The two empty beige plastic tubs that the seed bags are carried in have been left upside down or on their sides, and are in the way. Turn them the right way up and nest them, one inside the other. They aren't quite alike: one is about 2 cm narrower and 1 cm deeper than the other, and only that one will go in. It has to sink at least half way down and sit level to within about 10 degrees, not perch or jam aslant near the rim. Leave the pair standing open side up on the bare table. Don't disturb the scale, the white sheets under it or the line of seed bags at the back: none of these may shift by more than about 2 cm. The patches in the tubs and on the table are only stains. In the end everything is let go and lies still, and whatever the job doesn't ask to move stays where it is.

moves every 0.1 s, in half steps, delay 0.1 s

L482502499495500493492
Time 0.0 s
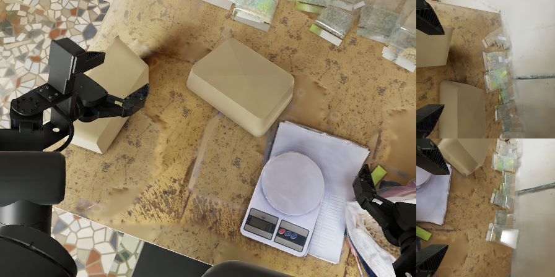C576 R587659277513558581598503481108e577645152 L462659327548557567580502440108e425650212

L463504498491500485492
L436506503486496478480
L425506503483494474483
L440502506489494484488
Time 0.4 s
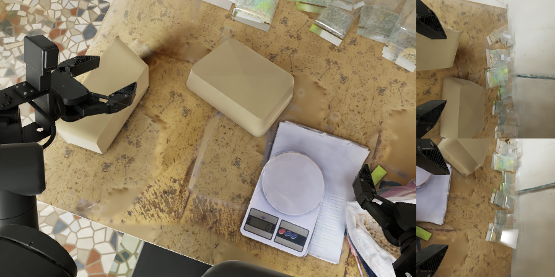C576 R587659277513558581598503481108e577645152 L455660326556555562579487440095e424650213

L442502504489496484483e471490511
L435504499485498474486e464486514
L438506503489496484490
L441506502489496484483
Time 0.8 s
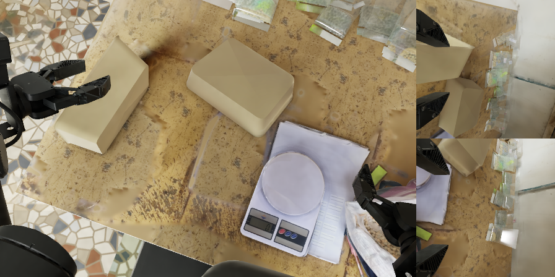C576 R587659277513558581598503481108e577645152 L445661326563552558577471443079e420648216

L437504501486498476486
L444504504489496482489
L452504502489496482483
L455504500486498478485
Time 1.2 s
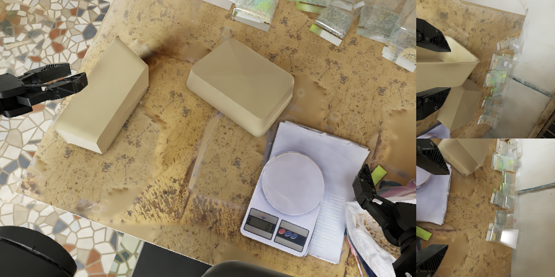C576 R587659277513558581598503481108e577645152 L433662326569548554572454448061e414646220

L454504504487498482489
L464504504486498478493
L472504505484498476500
L480504503489498482500
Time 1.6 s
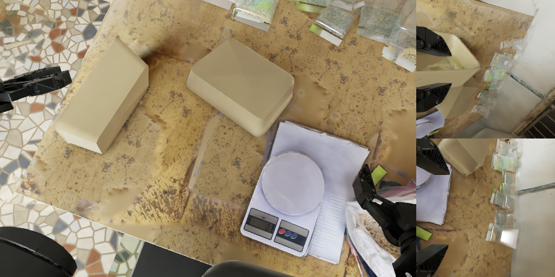C576 R587659277513558581598503481108e577645152 L426663326576541550564438454048e409643224

L491504506488498480500
L497506507483498472500e482486523
L499506508480498469500e479484530
L497510509479498471500
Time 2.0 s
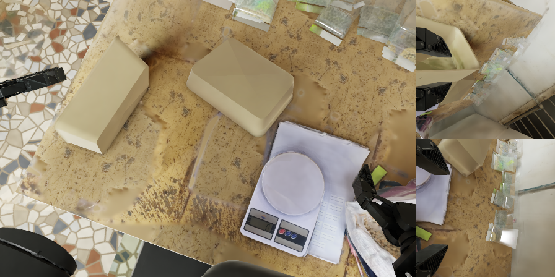C576 R587659277513558581598503481108e577645152 L424664327582532547552423462046e406641229

L501508508480498469500
L502508510480498469500
L501510508480498469500
L501506508480498469500
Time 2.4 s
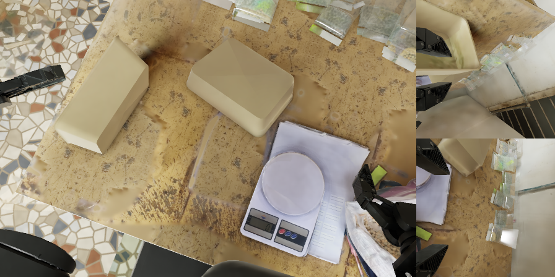C576 R587659277513558581598503481108e577645152 L424666328587520544533409475046e404639235

L501504506487498482500e487484517
L501502504495500495500e489488504
L498504498
hold
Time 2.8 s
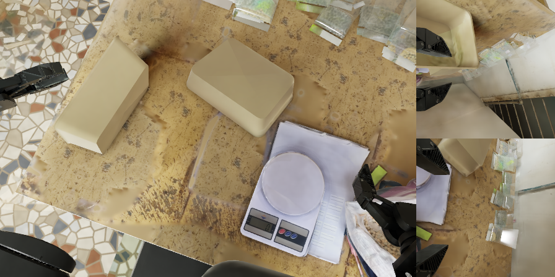C576 R587659277513558581598503481108e577645152 L424666329589513544523404482046e402637239

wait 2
L511504496
L523508492
L540514487
L550516483
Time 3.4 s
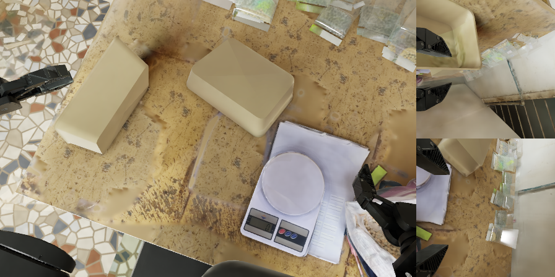C576 R587659277513558581598503481108e577645152 L428668328589514544523404482046e404638237

L555516480
L555514480e526522465
L532508488502500500460e510508476
L505504493500500502460
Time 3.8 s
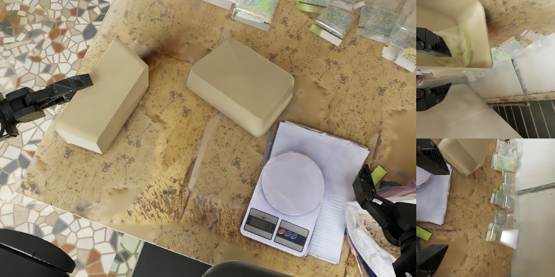C576 R587659277513558581598503481108e577645152 L438671325589513544523404482046e410644232

L500500500500500502463
L500500500500500500482
L498504500500500500495
L498504500
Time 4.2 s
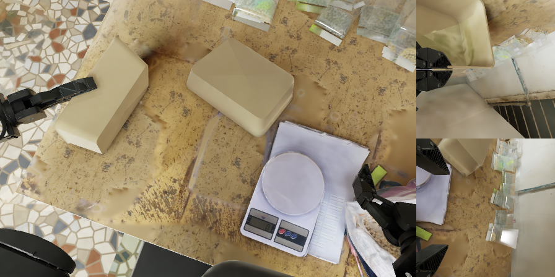C576 R587659277513558581598503481108e577645152 L439671324589513544523404481005e410644231

L500504498
L501492496
L501480496500502502496
L513468480511510504496
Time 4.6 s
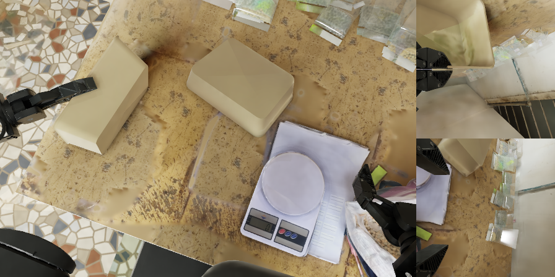C576 R587659277513558581598503481108e577645152 L439670324589514543524405482005e410644230

L524460465523516504496
L532464452527522505496
L537470445528524507496e469474449
L537474443530526507496e469470451
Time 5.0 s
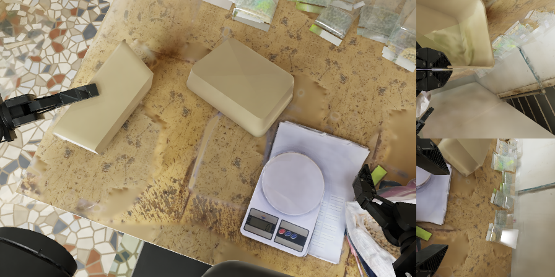C576 R587659277513558581598503481108e577645152 L442665318592513537525409468005e408642225

L534480441528526507496
L536482441528526507496
L534482441530526507496
L534488441527526505496
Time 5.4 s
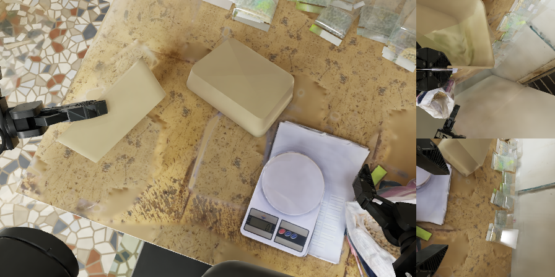C576 R587659277513558581598503481108e577645152 L450661306597514521523421443005e403637216

L532490442527524505496
L533492444527524505496
L531494444527526505496
L531498444527526505496
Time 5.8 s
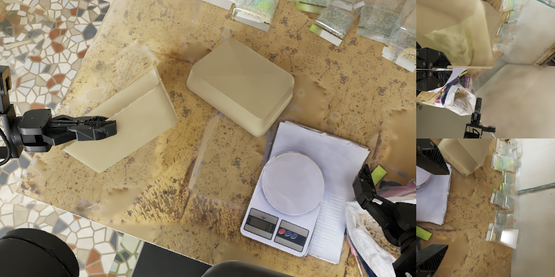C576 R587659277513558581598503481108e577645152 L456661295598517507517436425005e402634209

L529502444530526507496e485474474
L529506444529526505496e482470477
L527510443526526508496
L525514443526526508496
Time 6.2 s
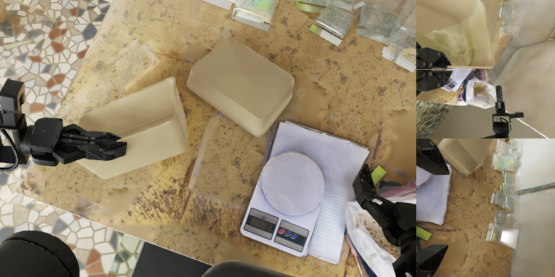C576 R587659277513558581598503481108e577645152 L461663284597523494506454411005e400630204

L525512447527526505496
L524518449527526505496e486478490
L524518449527526505496e481474495
L522524450525526506496
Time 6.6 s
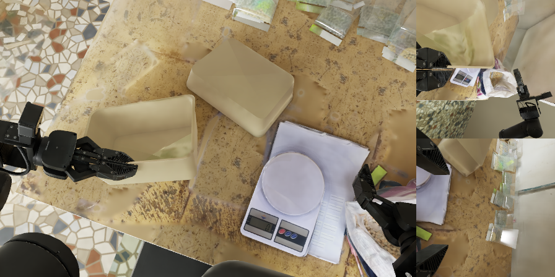C576 R587659277513558581598503481108e577645152 L465667274593532483492473404005e399628201

L522526452527526505496
L520528454527526505496e488486500
L520528454527526505496e484482503
L516534455526526508496
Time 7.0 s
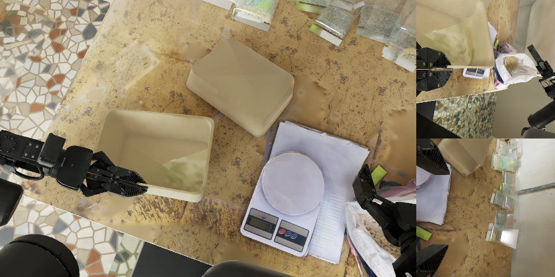C576 R587659277513558581598503481108e577645152 L469674265587542475476492403005e397625200

L517534458526524508496
L518536464525522506496
L517536467523522504496
L511520480513512502496e499500504
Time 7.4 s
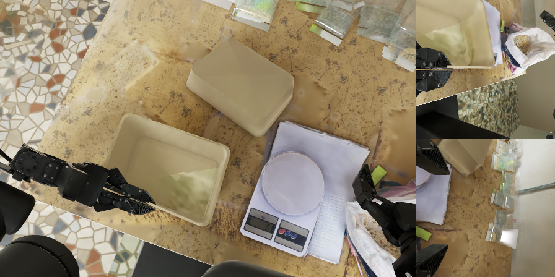C576 R587659277513558581598503481108e577645152 L472682258580552470462506408005e397624200

L508518490508508499496
L506524489508508501496
L507524491506506501496
L505510495
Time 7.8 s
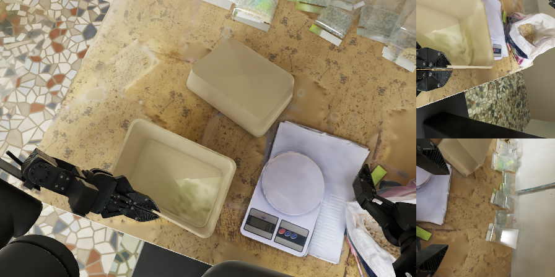C576 R587659277513558581598503481108e577645152 L473689255576557469454513412005e397625201

L504508499
L502510502
L502512500
L504508499
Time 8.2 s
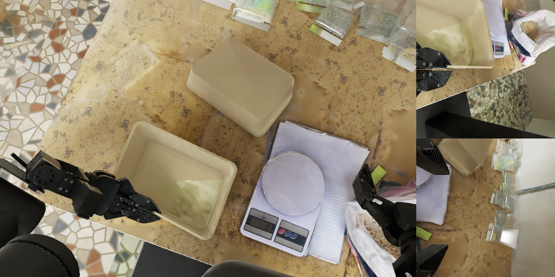C576 R587659277513558581598503481108e577645152 L473691254576557469453514413005e398626201

L504506501
L502506502
L502508502
L502506502
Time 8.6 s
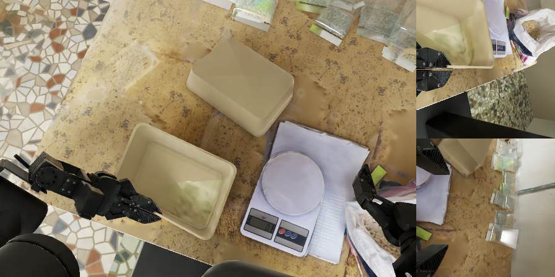C576 R587659277513558581598503481108e577645152 L473694254576557469453514413005e398627202

hold
L502496502
L502494502
L502494502
L502496500
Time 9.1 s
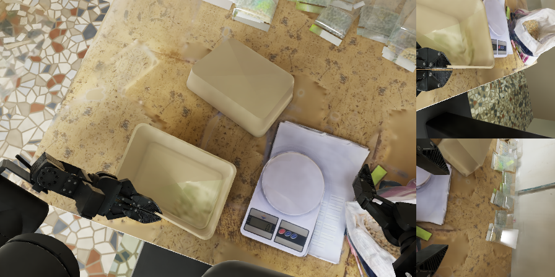C576 R587659277513558581598503481108e577645152 L473695254576557469454514413005e399628202

hold
hold
hold
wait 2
R490512522503496508500 L500500500502502500514
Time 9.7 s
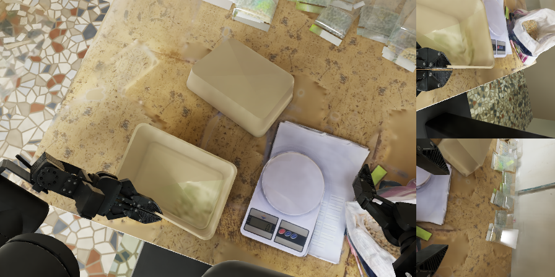C576 R587659277513558581598503481108e577645152 L474695254576557469453514413005e399628202

R479522542505492515500 L500500500502502500505
R470532552505490519500 L498500500500500500519
R467530556505490519500e523506526 L498498500500500500515
R465536557505490519500e521506529 L498498500500500500512
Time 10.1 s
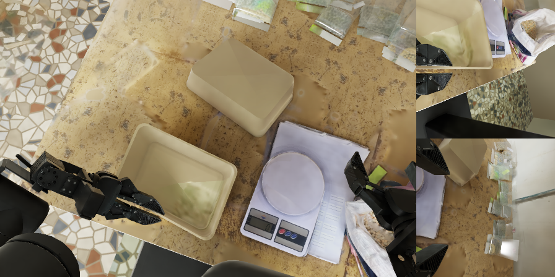C576 R582663286503555583598515487108e578646155 L474694254576557469453515413017e399628202

R458530552505490517500 L497488496500500500515
R449528545505490515500 L495478497498500502512
R447522544505492515500 L493474497500500502508
R441520535502494514500 L494470501500500500507
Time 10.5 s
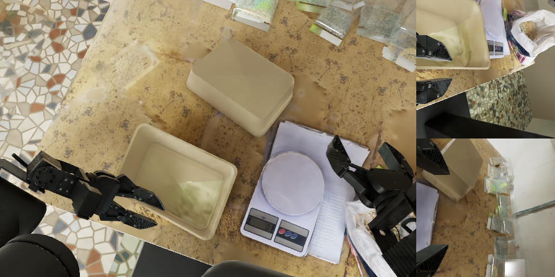C576 R573669296491552585596527494108e580648161 L473691254576557469453515413033e398627201

R434516532504494511500 L495464505498498498505
R428514529504494510500 L493462509498498498500
R454510516501496506500 L495478505
R454508518503496508500 L501488516494494499521
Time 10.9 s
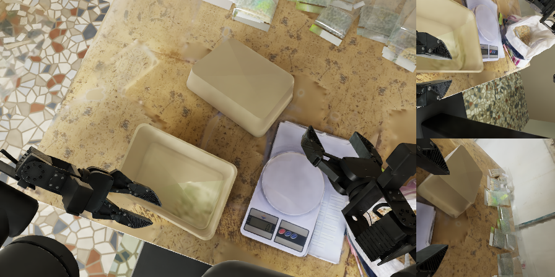C576 R561673301484549586594534499108e576650165 L472684255577556469455514412038e396624200

R445510524503496508500e497506517 L505486530489490498521
R425516525502494510500e496508523 L505482540491490497516
R452508516501496506500 L502488526495494497506
R454510516501496506500 L506496533493490495525
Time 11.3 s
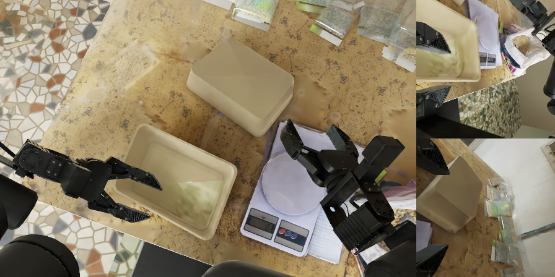C576 R552674305479546586592539501108e575652168 L473681260580552471460509409057e396625202

R443510524503496508500 L511502551487484494524
R427514525504494510500 L515502560485484495518
R452508516501496506500e507502519 L509500539491490497507
R454510516501496506500e512502520 L509500541491490497526
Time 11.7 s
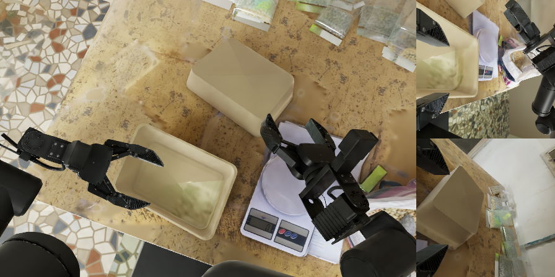C576 R541676309475544586590543505108e571653171 L475681269584547474469503405080e397628207

R445512522503496506500 L514500554487486494524
R427516523502494510500 L517500564487484494519
R450508517501496508500e502504522 L511502541491490495507
R483502507e523498514 L514502544493492497500
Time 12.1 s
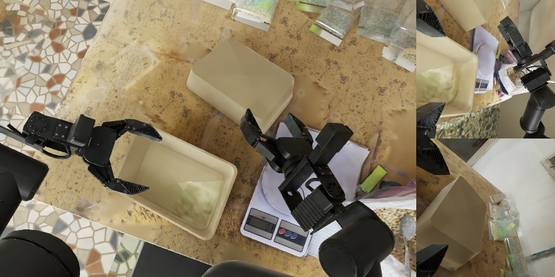C576 R529679314470541586587548507108e570654176 L478680280588542479479495402105e399633214

L518502560489488496500
L523498571489486496500
L523500571491488495500
Re521496504 L523500573491490495500
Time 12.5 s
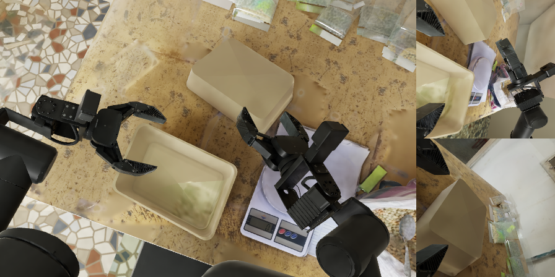C576 R528679314470541586587548508108e573654178 L481680292591538484487488402106e401637221

Re525496506 L523502573491490495500
L517500550495494497500
L516500548495494497500
L521502561491490497500
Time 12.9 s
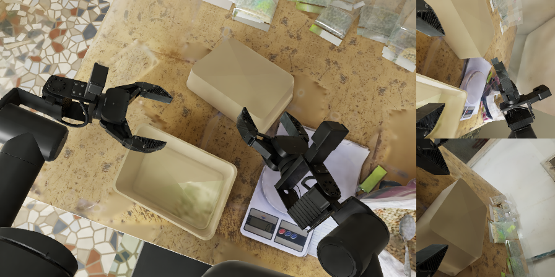C576 R528679314470541586587548508108e575654178 L485680304593534487493483402106e405640230

L524500571491488497500
Re521496506 L518498548495494497500
Re521494506 L518498548495494497500
L521500561491490495500
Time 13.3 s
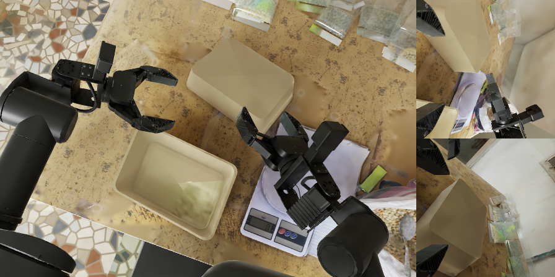C576 R528679314470540586587549508108e576653179 L488680314594532491498479402106e409642237

L524498569491490495500
L518500548493494497500
L515500540496494499500
L513502538496494499500
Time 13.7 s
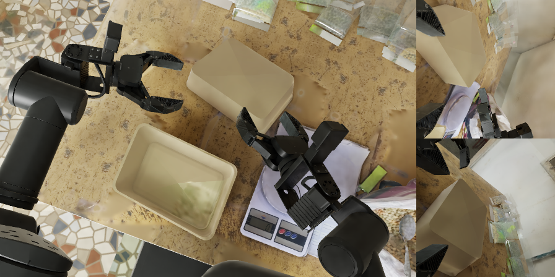C576 R528679314470541586587548508108e577653179 L492680326595529495503473404106e415644246

L512500534496494499500
Re515496504 L511502529496496499500
Re515496505 L508502523498496498500
L507502519
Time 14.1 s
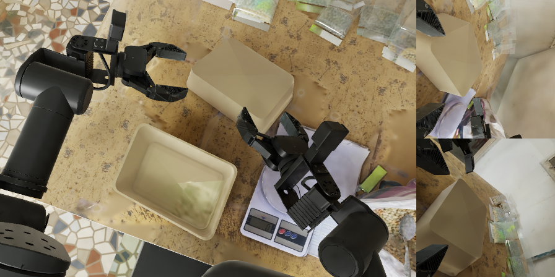C576 R528679314470541586587549508108e579653179 L494680333596528498506470405106e418644251

L507504515498498500500
L506502511
L504504511498498500500
L504504511
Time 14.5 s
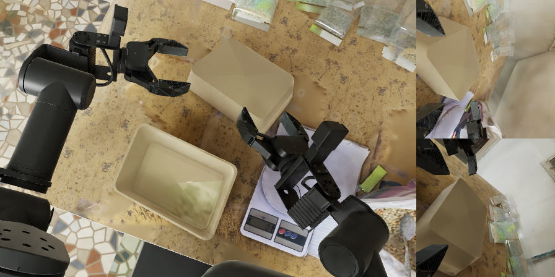C576 R528679314470541586587548508108e579653180 L495680336596528498507469405106e420644253

L504504511498498498500
L503502508
L503502504
hold
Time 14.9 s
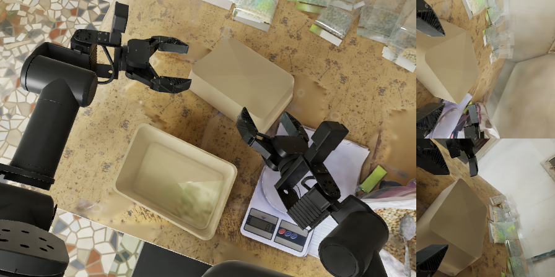C576 R528679314470541586587548508108e579653180 L496680338596527499508468406106e421644255

hold
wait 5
R500520502 L502520500
R503538504 L504538499
R503560506 L506558499
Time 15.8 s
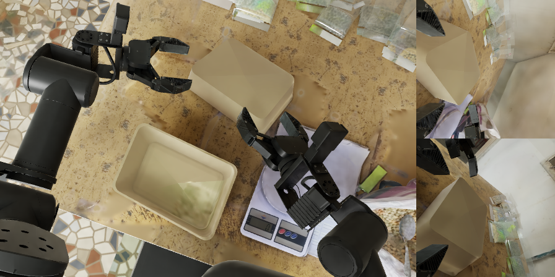C576 R529681315470540586587548508108e579653180 L496683338596527499508468406106e422645255

R501568506 L507566503
R498556502 L507554503
R497546505 L506544501
R497542507 L504542501
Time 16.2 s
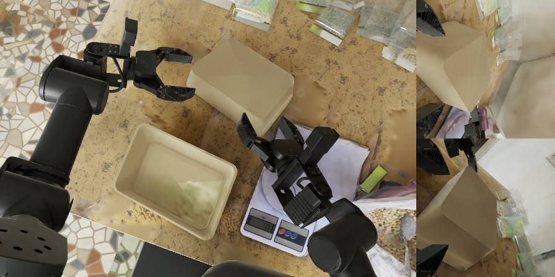C576 R529692315470541586587548508108e578653180 L497693338596527499508468406106e427646258

R497540505 L506540499
R497528505 L504528501
R489516508e500500514 L510516496
R483508509e501500518 L513510492
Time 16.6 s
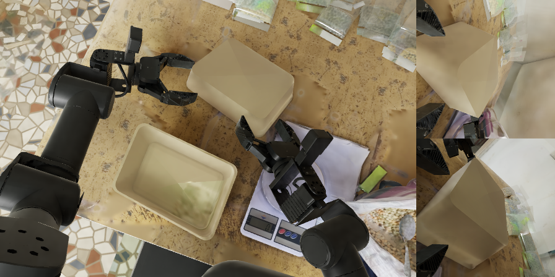C576 R529700317470541586587548508108e576654182 L499701338596527499508468406106e431646261

R481504509 L512508490
R489502504 L507506493
R489498506 L507504493
R489498506 L507502493
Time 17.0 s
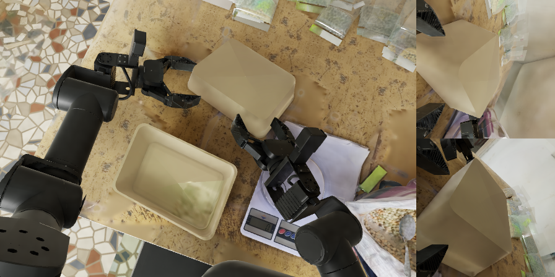C576 R527701318470541586587548508108e576654184 L500702336596527499508468406106e432647260

R485498505 L510502488
R478498504e507498515 L512502486
R474496504e507498517 L515502483
R474496501 L515500483
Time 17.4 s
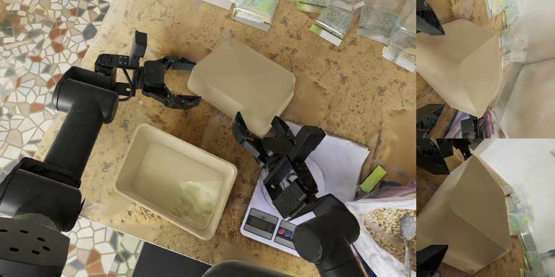C576 R527701319472541587588547506109e576654185 L501702336596528501510469406108e432647258

R473496499 L514500485498504498509
R473496497 L514500485
R473496497 L513500483
R475496496 L515502483
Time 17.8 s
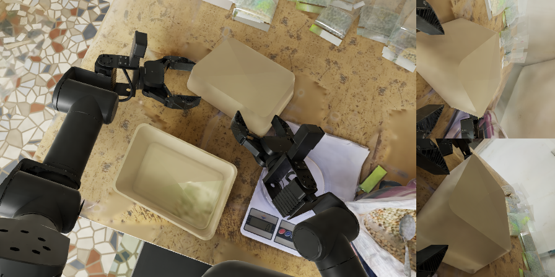C576 R527701320472541587588547506109e577654187 L501702336596528501511469406109e431647258

R475496496 L515502483
R473496497 L513502483
R473496497 L513502483
R475496496 L515500483
R475496496 L515500483
R473496497 L515500483
R473496497 L515500483
R475496496 L515502483
R473496495 L513502483
R473480497493496509500 L515484483
R473464499484496515500 L515468483
R474448501481494518500 L513460481
R477434506485496519500 L509462480
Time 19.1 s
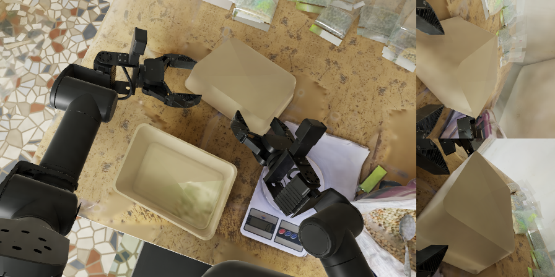C576 R527701319471547583586550502109e577654187 L501699336596528501510468406109e430648256

R475424508485496521500 L502462477
R470426505482496523500e510494537 L499462474500502498500
R468424505482498523500e507494541 L493462471
R466426502481496521500 L490462463
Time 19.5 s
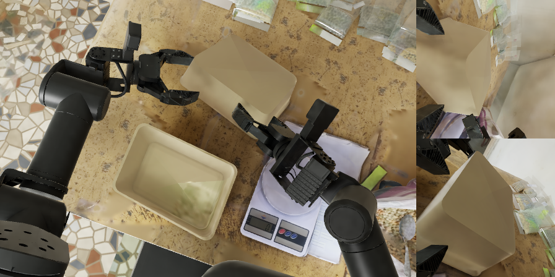C576 R525693317463559572579561491109e580653193 L500690335596528502511469406109e425647251

R459426497482496523500 L485462462498502498500
R457426497480496524500 L481462461
R454430494478496526500e500492545 L478464457
R454434494480496526500e506488544 L478464455498502498500
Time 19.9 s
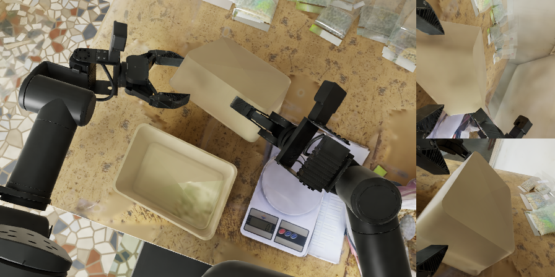C576 R520683314454566560570568478109e579652200 L494683330596528503512469406109e418646245

R453450488477494522500 L480470453
R451458484475494523500 L480476453498502498500
R449460487476496524500 L478480453
R453462488476498524500e510486533 L480482453497502496500
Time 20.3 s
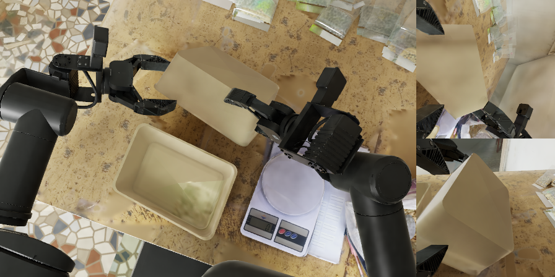C576 R514677310444570545561571465109e579650208 L487678324596529505515469406109e412644238

R456468491476498524500e520482535 L482484456490502502500
R459474489477494520500 L488484455483504505500
R462478492481496518500 L494478465477504508500
R465478496487498517500 L497480470471504511500
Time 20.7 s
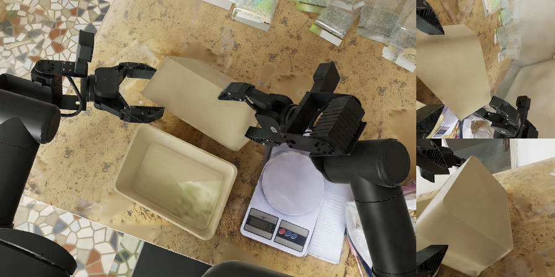C576 R509674307436569532552571452109e581648213 L481676320594533505518464408109e408642233

R472480503494498513500e524480524 L507482483472504513500
R480484512499498508500e535474526 L517484493472506513500
R498494521 L533488500471508511500
R501498526 L538494510471506509500
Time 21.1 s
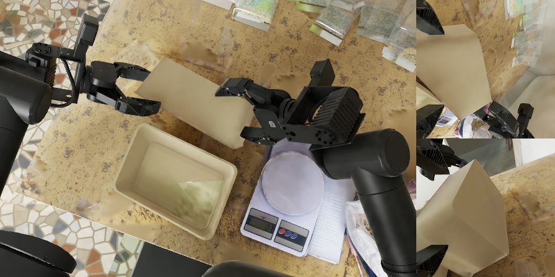C576 R507674307431568526549569447109e585645217 L479675319589546498526447419109e404637242

R503500530 L541500513477506506500
R501500530503498506500e515480526 L539504514484506503500
R499498527503498506500e515478526 L534506508486504500500
R495492519 L528502497489504498500
